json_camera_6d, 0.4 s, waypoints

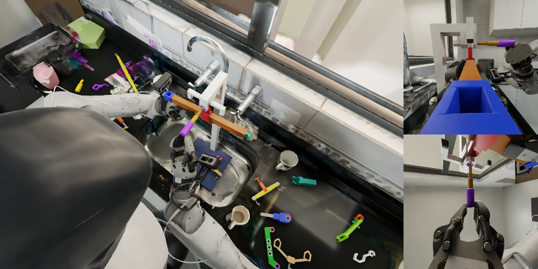R -49 8 636, 5 -98 -21, -74 -17 64, 16. L -28 -83 746, 69 16 -71, -55 74 -38, 19. Camera 931, 0 -45 -89
{"right": {"position": [-0.049, 0.008, 0.636], "rotation": [0.666, -0.124, 0.736, -0.745, -0.173, 0.645], "gripper": 0.016}, "left": {"position": [-0.028, -0.083, 0.746], "rotation": [-0.466, -0.651, -0.599, -0.553, 0.743, -0.378], "gripper": 0.019}}

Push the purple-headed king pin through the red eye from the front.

{"right": {"position": [-0.048, 0.008, 0.636], "rotation": [0.664, -0.123, 0.738, -0.746, -0.174, 0.643], "gripper": 0.000}, "left": {"position": [-0.029, -0.091, 0.733], "rotation": [-0.469, -0.651, -0.597, -0.554, 0.743, -0.376], "gripper": 0.008}}
